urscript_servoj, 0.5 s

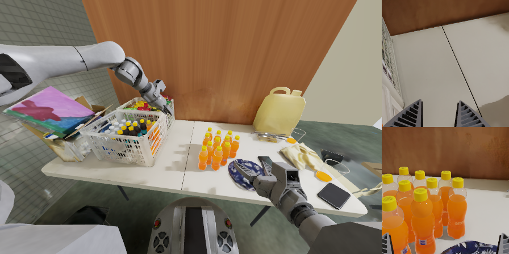R joints -144 3 8 -166 5 -24 7, 213 -252 184, 93 2 -37, 1 -100 -1, 119. L joints -36 55 97 -93 -114 57 18, 537 162 284, 53 -29 -80, -46 -89 1, 39. Base. Camera -117 23 600, 84 -1 -54, -1 -100 1
servoj([-2.5089, 0.0602, 0.1446, -2.9056, 0.0891, -0.4249, 0.1158]) # right
rq_move(2) # right
servoj([-0.6227, 0.9672, 1.6926, -1.6175, -1.9942, 0.9936, 0.3187]) # left
rq_move(172) # left
set_base([0.000, 0.000, 0.0000])

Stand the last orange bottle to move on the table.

servoj([-0.6473, 1.0238, 1.7000, -1.5259, -1.9011, 1.0535, 0.2148]) # left
rq_move(169) # left
set_base([0.000, 0.000, 0.0003])
